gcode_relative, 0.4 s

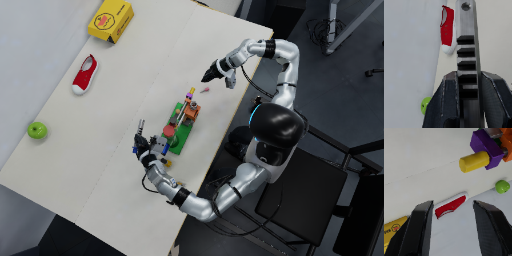R 318 -138 206, 52 42 -75, -8 89 44, 30. L 419 194 226, 78 -50 -37, -51 -18 -84, 16. Camera 156 274 1159, 11 -21 -97, -88 -47 0

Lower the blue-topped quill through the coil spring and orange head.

T1 G91 G1 X4.8 Y19.0 Z10.1 A11.1 B8.4 C-7.2 S29.7
T2 G91 G1 X-16.8 Y-44.4 Z23.9 A6.7 B-8.3 C-12.5 S0.0
